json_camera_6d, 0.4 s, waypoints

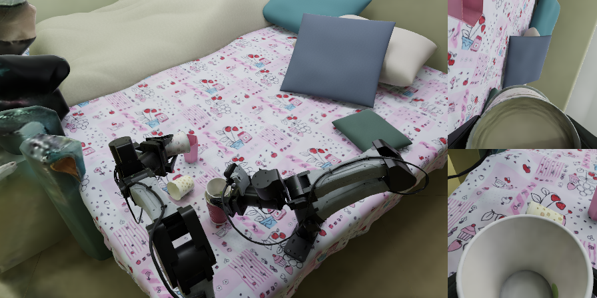R -12 128 960, -86 -4 51, 41 -66 63, 72. L -158 -8 972, 48 -45 76, -14 -89 -44, 59. Camera 901, 0 -70 -71
{"right": {"position": [-0.012, 0.128, 0.960], "rotation": [-0.310, -0.752, -0.582, 0.411, -0.658, 0.631], "gripper": 0.072}, "left": {"position": [-0.158, -0.008, 0.972], "rotation": [-0.867, -0.099, 0.488, -0.144, -0.888, -0.436], "gripper": 0.059}}

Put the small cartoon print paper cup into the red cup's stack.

{"right": {"position": [-0.012, 0.128, 0.960], "rotation": [-0.309, -0.751, -0.583, 0.414, -0.659, 0.629], "gripper": 0.070}, "left": {"position": [-0.163, -0.014, 0.977], "rotation": [-0.828, -0.064, 0.558, -0.224, -0.873, -0.433], "gripper": 0.058}}
